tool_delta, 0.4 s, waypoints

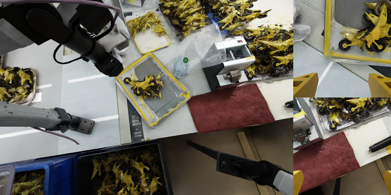R 479 237 94, 12 88 45, 97 -1 -23, 94. L -153 351 231, 16 97 19, 67 3 -74, 58. Camera 540, -7 96 26, 100 7 0

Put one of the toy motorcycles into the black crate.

L536587605491489534499
